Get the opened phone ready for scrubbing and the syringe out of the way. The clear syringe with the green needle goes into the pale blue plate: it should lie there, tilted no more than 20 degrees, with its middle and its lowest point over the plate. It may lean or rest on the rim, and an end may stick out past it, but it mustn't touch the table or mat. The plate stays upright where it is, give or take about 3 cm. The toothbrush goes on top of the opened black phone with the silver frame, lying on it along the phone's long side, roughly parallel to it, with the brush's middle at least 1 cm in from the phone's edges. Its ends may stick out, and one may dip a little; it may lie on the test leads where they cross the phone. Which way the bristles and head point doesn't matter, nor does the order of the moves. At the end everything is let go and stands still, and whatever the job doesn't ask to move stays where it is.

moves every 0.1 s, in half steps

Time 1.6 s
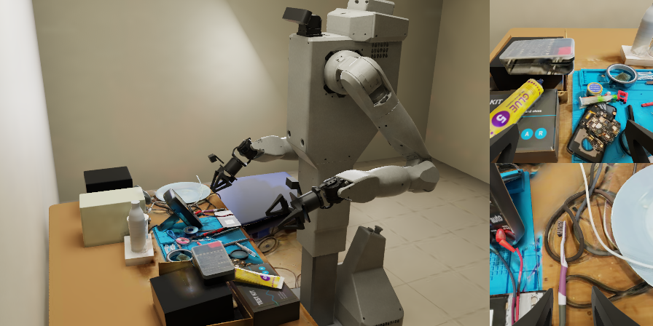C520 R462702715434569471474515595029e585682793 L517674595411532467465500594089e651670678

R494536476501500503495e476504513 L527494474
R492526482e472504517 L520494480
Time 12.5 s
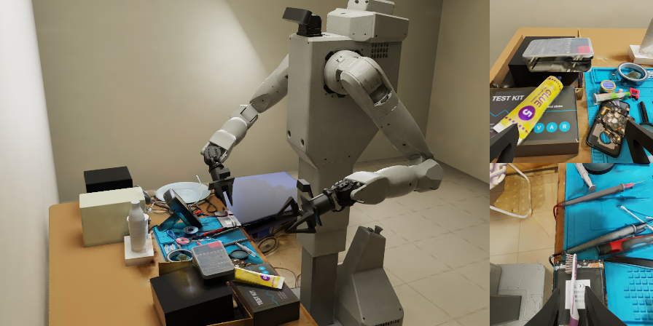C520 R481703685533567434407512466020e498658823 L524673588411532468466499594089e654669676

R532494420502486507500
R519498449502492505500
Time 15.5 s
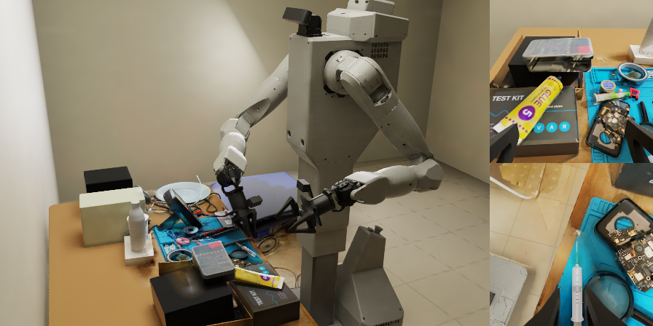C520 R502704628538580454423500436020e488658761 L524673588411532468466499594089e654669676

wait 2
R503516492
R507530486
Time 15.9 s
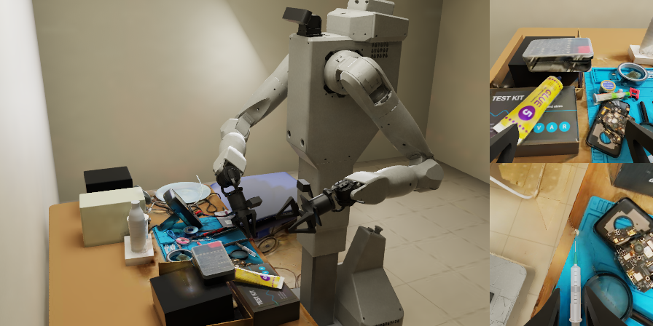C520 R501706627538580454423500436020e488658760 L524673588411532468466499594089e654669676

R513542481
R515538478
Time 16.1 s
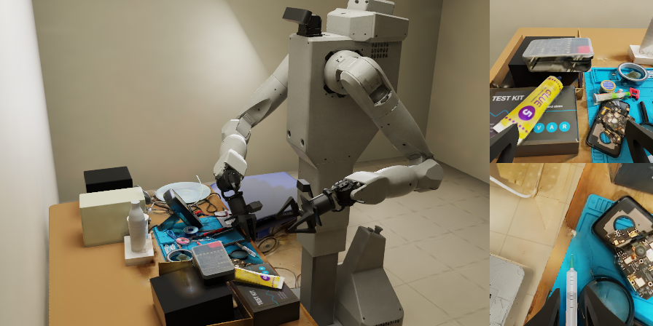C520 R502709625538580454423500436020e490658758 L524673588411532468466499594089e654669676

R515536482
R510530491
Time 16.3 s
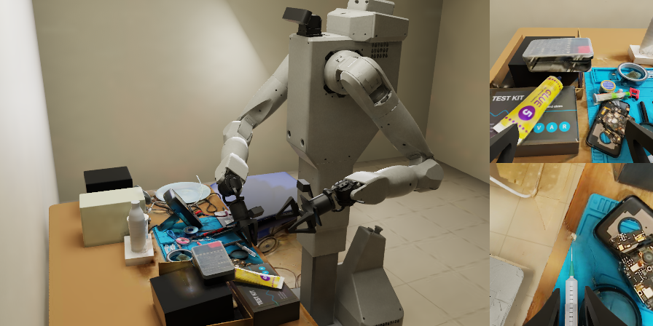C520 R503712623538580454423500436020e491659756 L524673588411532468466499594089e654669676

R506524496
R503522499
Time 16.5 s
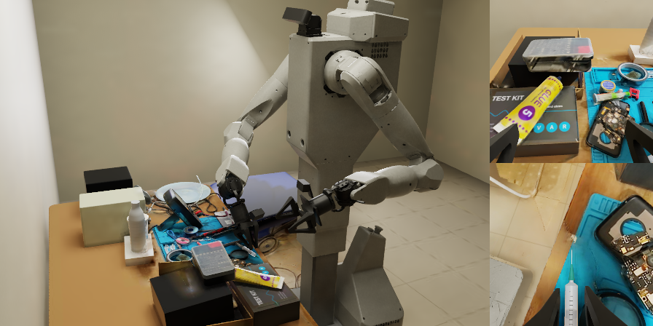C520 R503714623538580454423500436020e492660755 L524673588411532468466499594089e654669676

R503516499
R503516499
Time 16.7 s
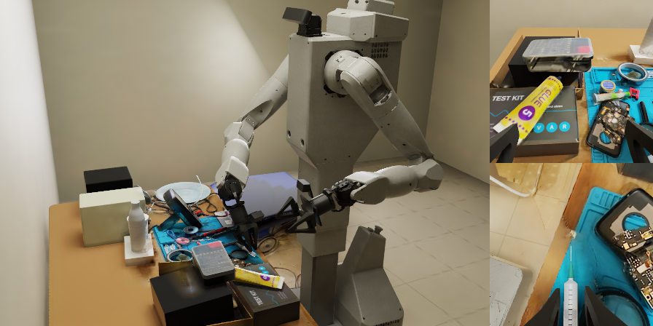C520 R503716623538580454423500436020e493660755 L524673588411532468466499594089e654669676

R505514498
R504516500
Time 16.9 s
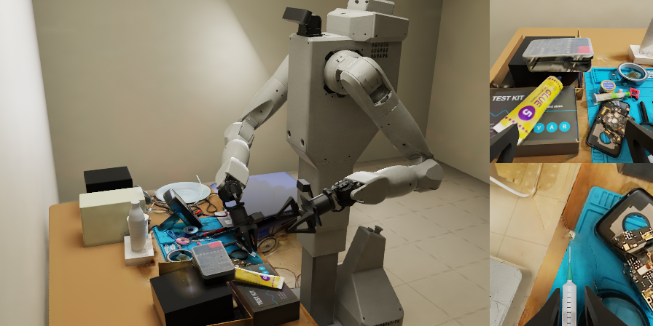C520 R503717623538580454423500436020e493660755 L524673588411532468466499594089e654669676

R504518500
R504514501502500501479
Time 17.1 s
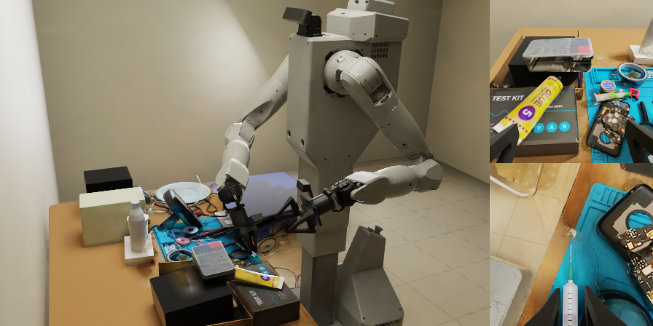C520 R503719623538580454423500436016e493660755 L524673588411532468466499594089e654669676

R504506500500500500479
R504502500500500500489
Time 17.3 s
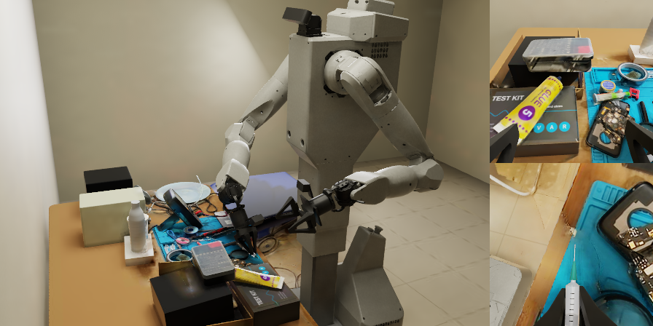C520 R503719623538581455423500436011e494660754 L524673588411532468466499594089e654669676

R503502499500502500489
R504502500500502500489
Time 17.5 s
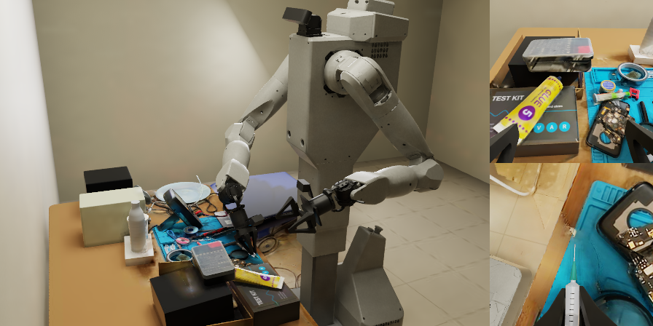C520 R503719623538581455423500436011e494660754 L524673588411532468466499594089e654669676

hold
hold
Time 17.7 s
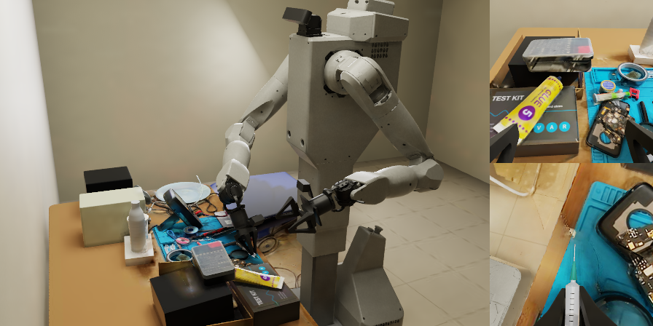C520 R503719623538580454423500436011e494661755 L524673588411532468466499594089e654669676

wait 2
R501480503
R501458503
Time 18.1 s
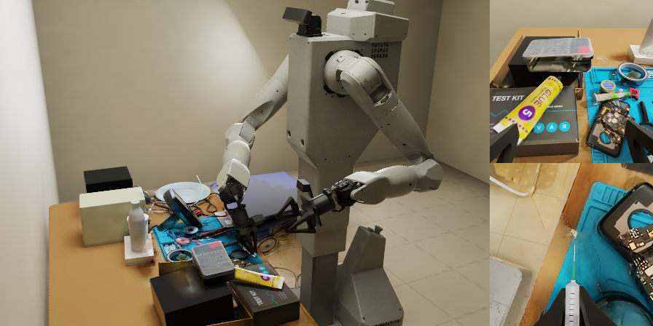C520 R504718623537581455423500437011e494661755 L524673588411532468466499594089e654669676

R486426516
R472408536500504500490
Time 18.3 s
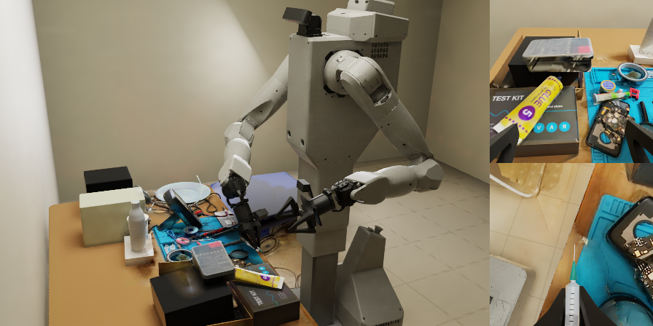C520 R506712625538581455423501436011e492660757 L524673588411532468466499594089e654669676

R447422551498510499490
R441454561500512500490
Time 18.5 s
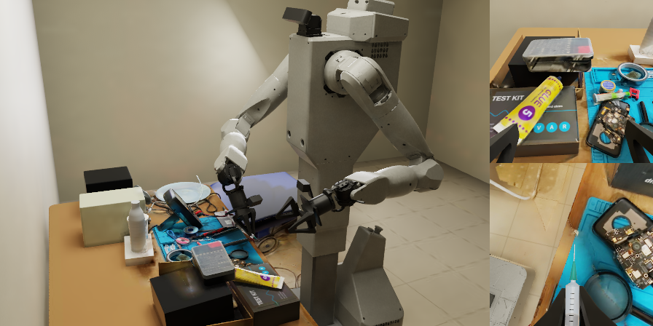C520 R502704628537580453421500438011e489658761 L524673588411532468466499594089e654669676

R451480569503512499490
R473494550503508499490
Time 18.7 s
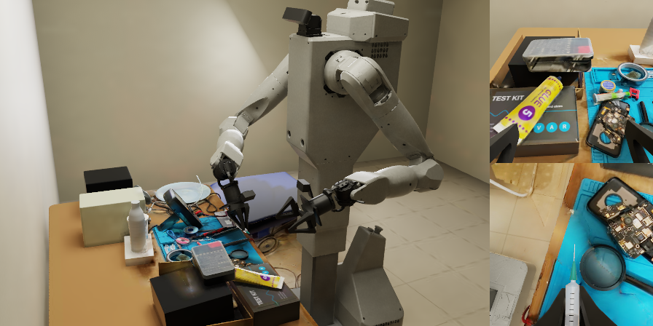C520 R496702636534581453418501442011e486658769 L524673588411532468466499594089e654669676

R475490546501508498490
R469482550499508497490
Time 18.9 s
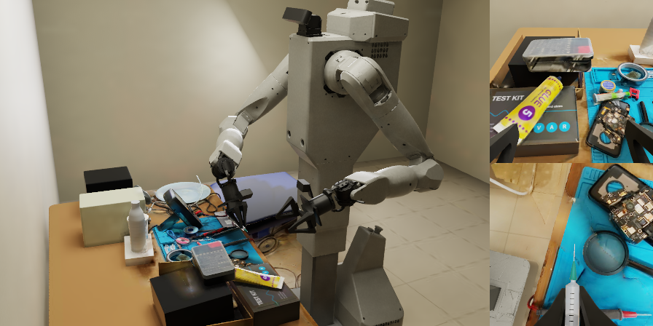C520 R494701639534581452417502444011e486658774 L524673588411532468466499594089e654669676

R462476563499510497490
R462492550501510498490
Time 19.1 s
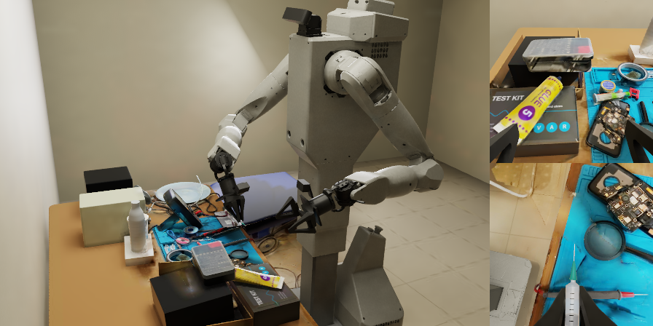C520 R492699644534580451416502446011e485658778 L524673588411532468466499594089e654669676

R464494551503510499490
R468486552501508498490
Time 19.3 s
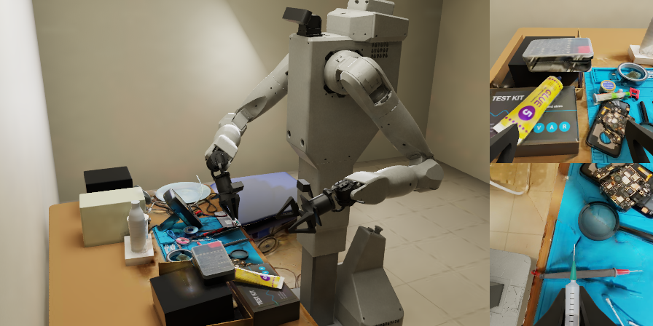C520 R487700649532581451414503449011e485658783 L524673588411532468466499594089e654669676

R465480562499508497490
R463488548500508500490
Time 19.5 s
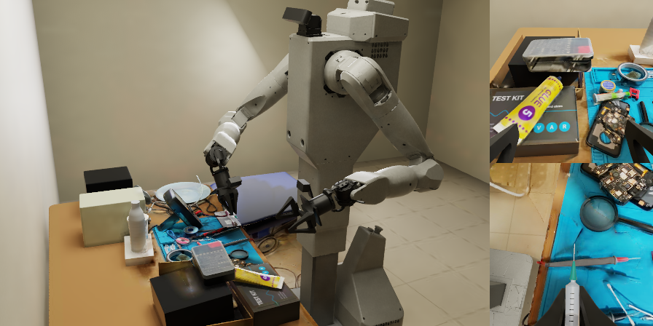C520 R484697655531580449412503452011e485657789 L524673588411532468466499594089e654669676

R462492550503510499490
R467488554501510498490
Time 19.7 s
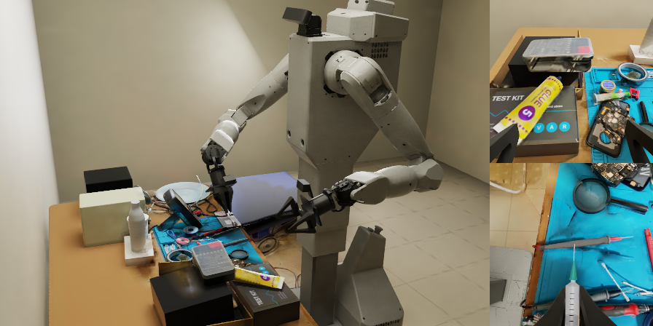C520 R481697659530581449411504455011e485656794 L524673588411532468466499594089e654669676

R466484562499510497490
R467492550501508498490
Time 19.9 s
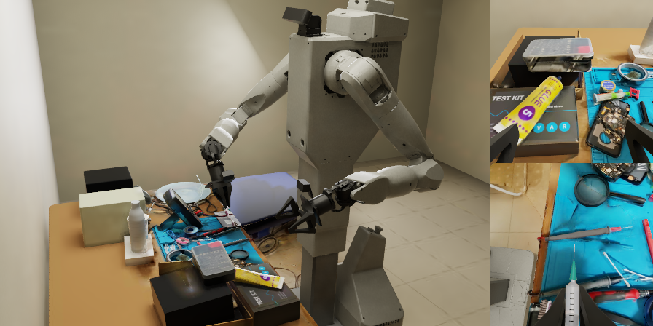C520 R480695663530580448410505456011e485656798 L524673588411532468466499594089e654669676

R462494550503510499490
R464488553501510498490
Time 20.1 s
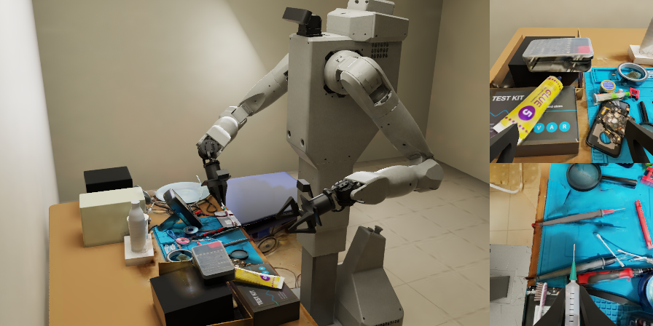C520 R475695669528581448409506460011e485655803 L524673588411532468466499594089e654669676

R462484563501510498490
R465492549500508500490
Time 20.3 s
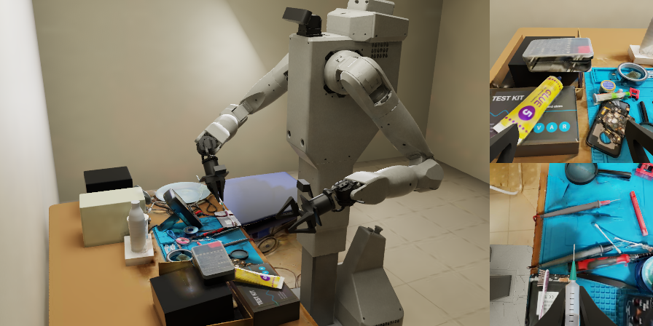C520 R472694675527581447407506463011e486654808 L524673588411532468466499594089e654669676

R463494548501508498490
R464492553501508498490
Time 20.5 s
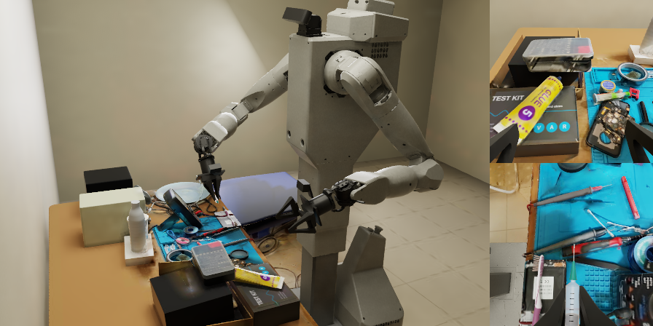C520 R469694679526581447406507466011e486652812 L524673588411532468466499594089e654669676

R460490562501508498490
R465494549500508500490
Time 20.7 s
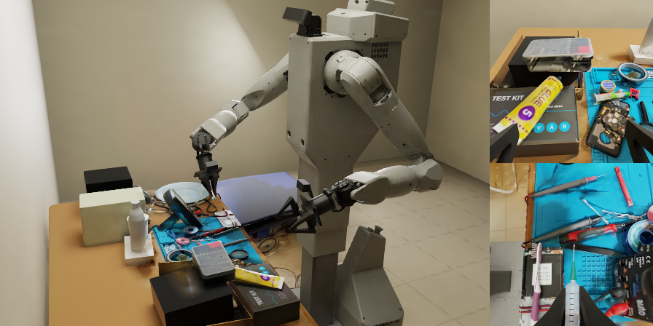C520 R465693685524581446405507469011e486651816 L524673588411532468466499594089e654669676

R463496548500506500490
R464494551499506497490
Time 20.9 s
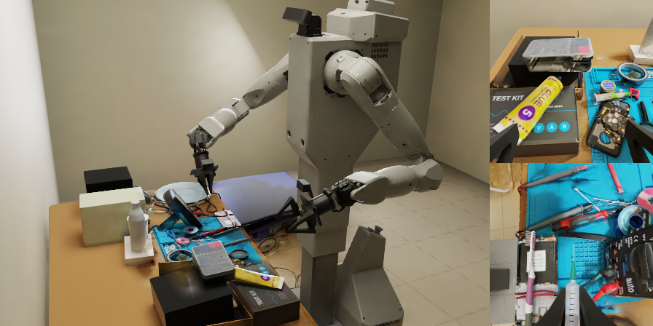C520 R462693688523581445405507470011e487650820 L524673588411532468466499594089e654669676

R458492561499506497490
R463494548
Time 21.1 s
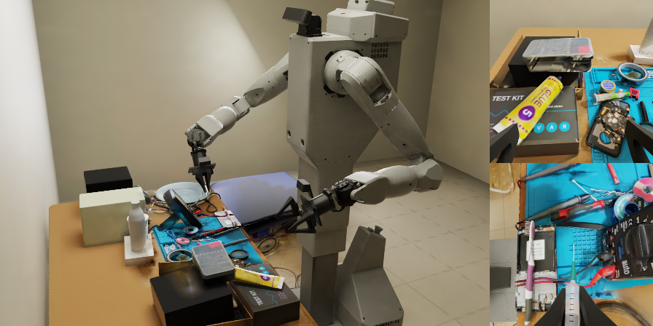C520 R459692693523580445405508471011e487649823 L524673588411532468466499594089e654669676

R463496548502506501490
R463494548499506497490
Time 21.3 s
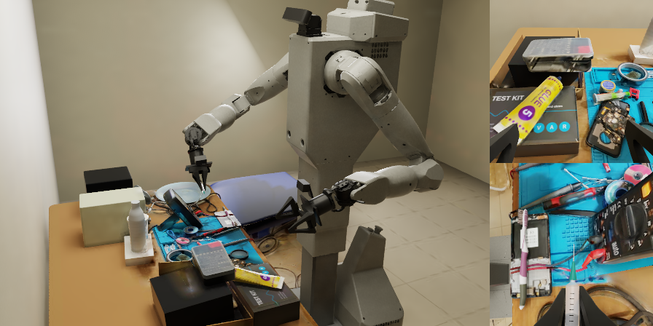C520 R455692698522580445404508474011e488646827 L524673588411532468466499594089e654669676

R458496561499506497490
R463498548500506500490
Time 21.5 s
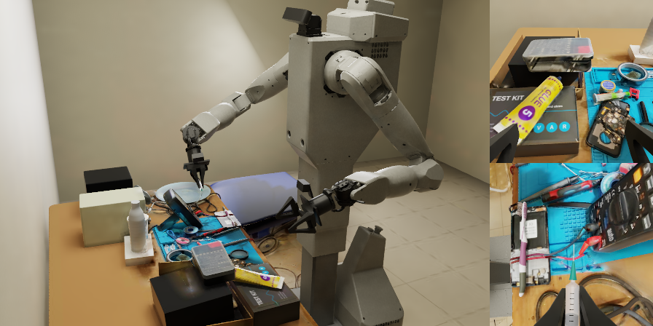C520 R451692704521580444403509476011e489645830 L524673588411532468466499594089e654669676

R461498548502506501490
R461496548499506497490
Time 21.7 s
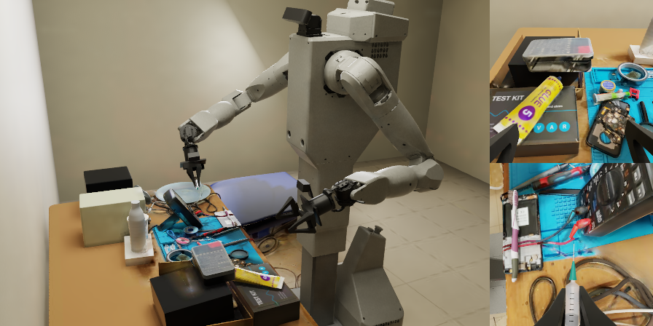C520 R448692707520580444403509477011e489643833 L524673588411532468466499594089e654669676

R455496560499506497490
R461498549500506500490
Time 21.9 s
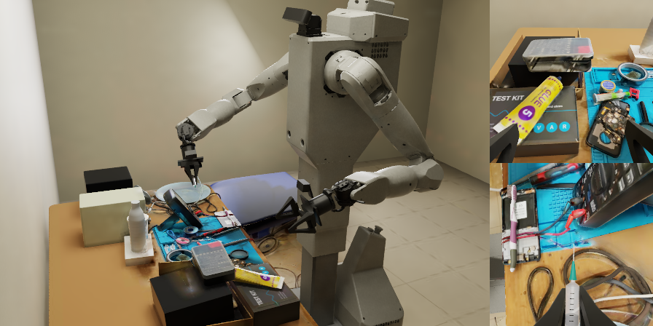C520 R444692713520580444403509479011e490642836 L524673588411532468466499594089e654669676

R461500549502506501490
R462498550501506498490
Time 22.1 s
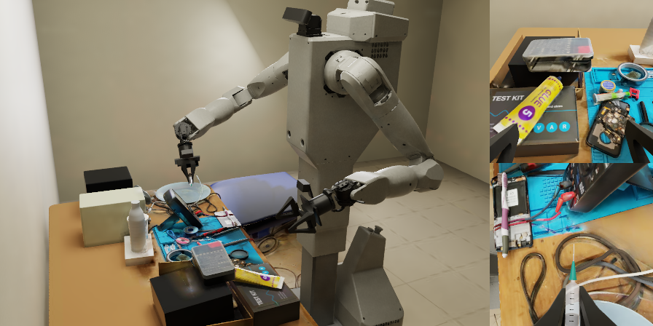C520 R441693717519581444402510481011e490640838 L524673588411532468466499594089e654669676

R455496558499508497490
R461496548500506500490
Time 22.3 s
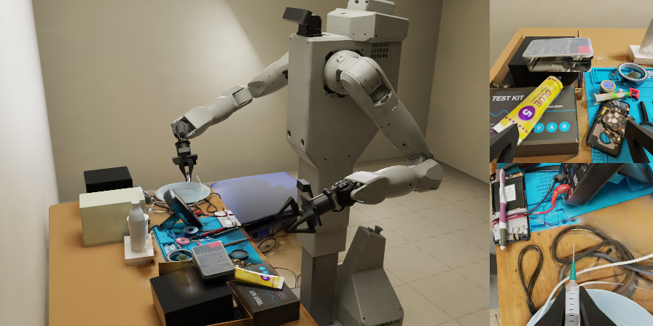C520 R439692720519580443402510482011e490639839 L524673588411532468466499594089e654669676

R461504549500506500490
R460508551501508498490
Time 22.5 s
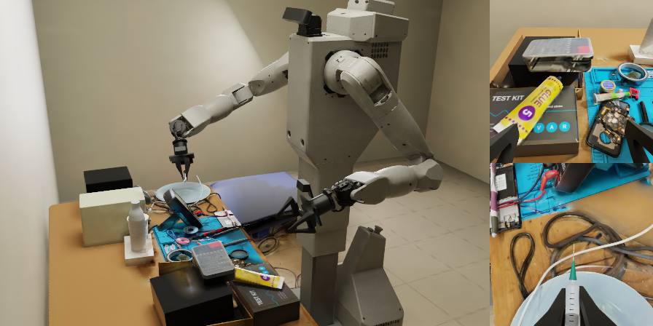C520 R434693726517581443402510485011e491637842 L524673588411532468466499594089e654669676

R455510558499508497490
R466506545500506500490
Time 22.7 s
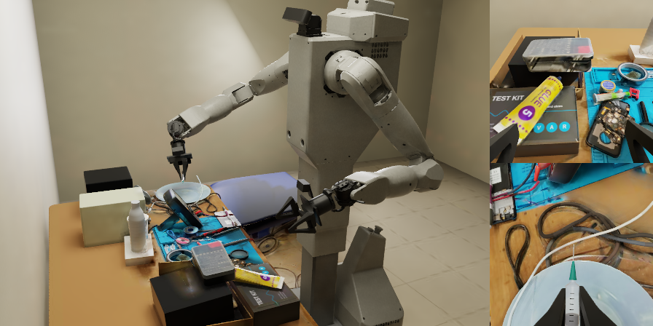C520 R432695730517580443402511487011e492637843 L524673588411532468466499594089e654669676

R468522540500506500490
R471538532
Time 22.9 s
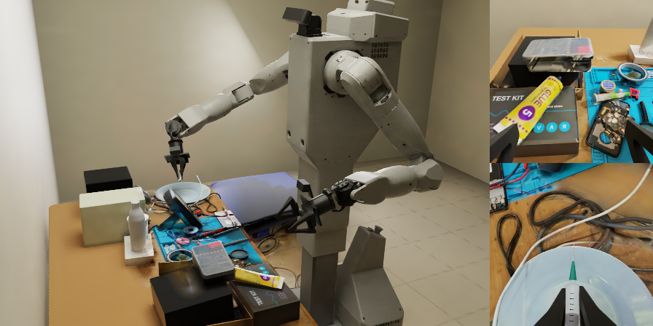C520 R427697735515580442401511489011e492636844 L524673588411532468466499594089e654669676

R470554534499504497490
R482538525
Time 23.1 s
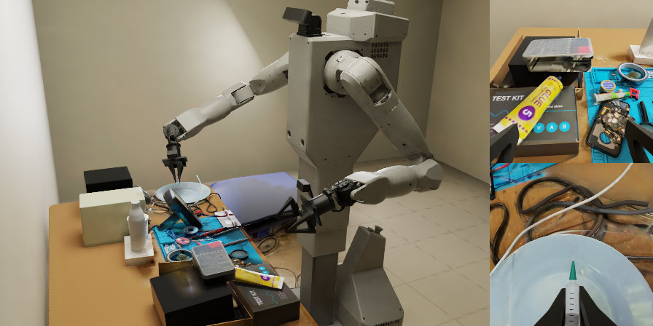C520 R424702739515580442401512491011e493637844 L524673588411532468466499594089e654669676

R492538510
R496540499
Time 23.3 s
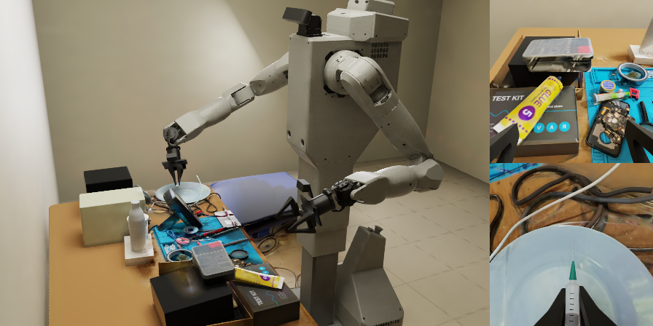C520 R424706740515580442401512491011e493638843 L524673588411532468466499594089e654669676

R497546497
R498540499
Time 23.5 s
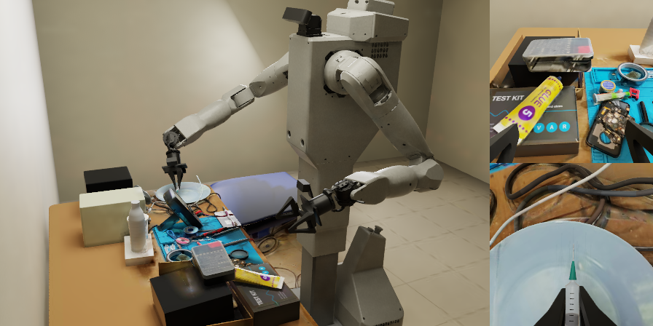C520 R424710740516580442401513490011e493640842 L524673588411532468466499594089e654669676

R496530500
R494514500
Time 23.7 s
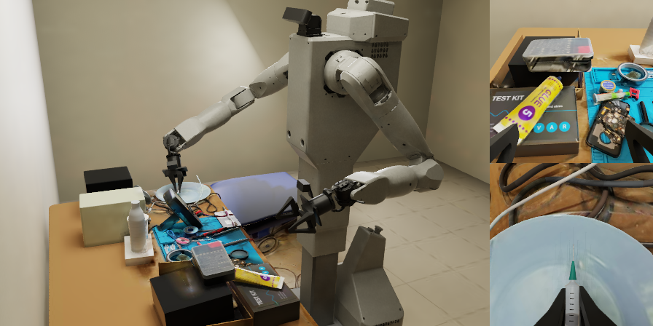C520 R424713740516580442401513490011e493641841 L524673588411532468466499594089e654669676

R494510498
R495510496
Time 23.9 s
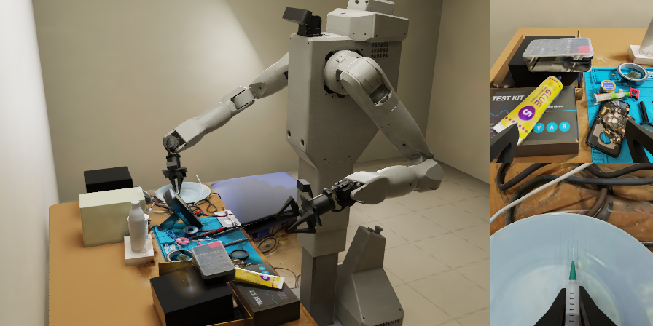C520 R424714740516580442401513491011e493641840 L524673588411532468466499594089e654669676

R497514497
R499514497
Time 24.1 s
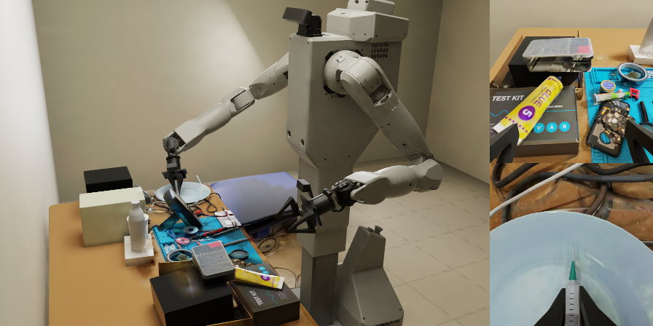C520 R424716740516580442401513491011e493642840 L524673588411532468466499594089e654669676

R499514497
R497512497
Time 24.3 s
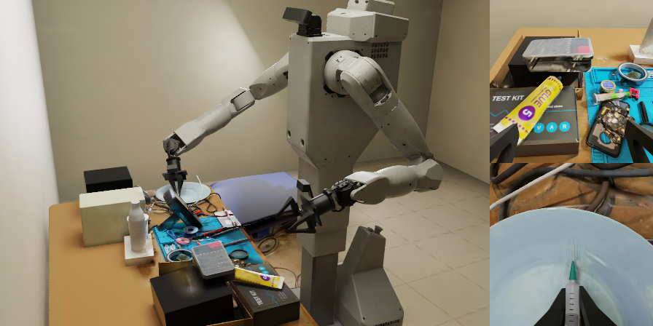C520 R424717740516580442401513491011e493642839 L524673588411532468466499594089e654669676

R497508497
R497504497
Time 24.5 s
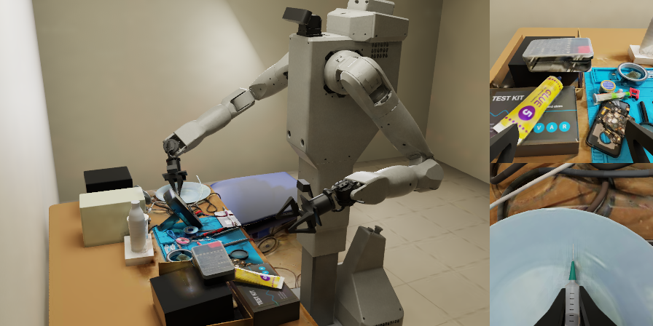C520 R424717739516580442401513490011e493642839 L524673588411532468466499594089e654669676

R496502499
R498502499
R498502499
R498502499
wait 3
R498502499499502502515
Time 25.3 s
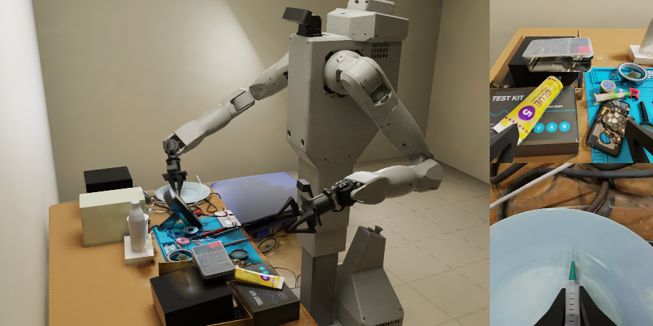C520 R424718739516580441401513490011e494643839 L524673588411532468466499594089e654669676

R498502499499502502515
R498502499500500500514
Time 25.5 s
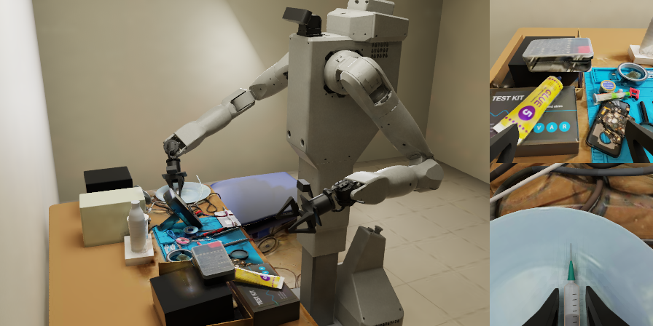C520 R423719739514580441401511491023e494643839 L524673588411532468466499594089e654669676

hold
R498496499
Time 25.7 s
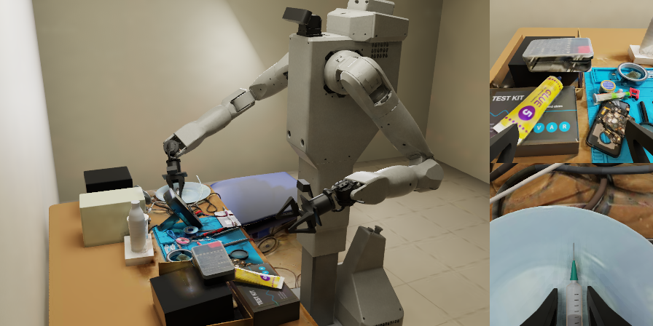C520 R424719739515580442401512491024e494643839 L524673588411532468466499594089e654669676

hold
hold
R499478502
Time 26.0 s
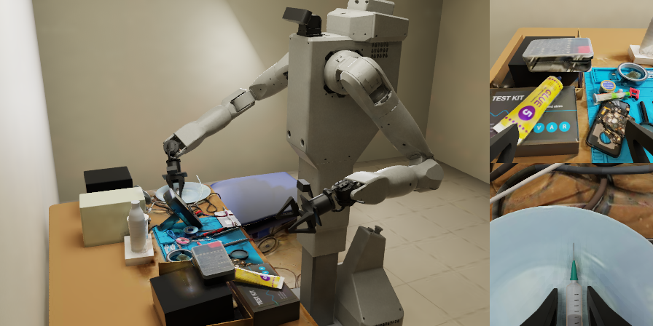C520 R424719739515580442401512491024e494643839 L524673588411532468466499594089e654669676

R499460502
R499432519
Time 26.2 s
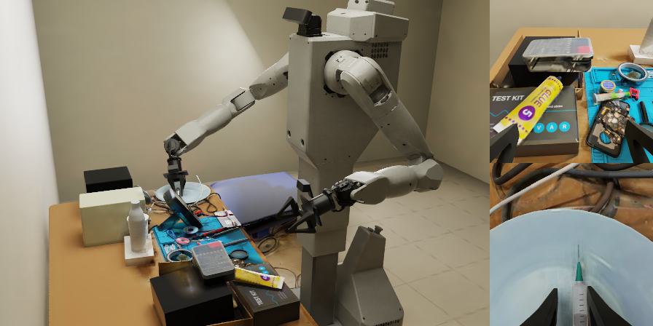C520 R425716739517580442401513490024e494641841 L524673588411532468466499594089e654669676

R491410537
R486402557
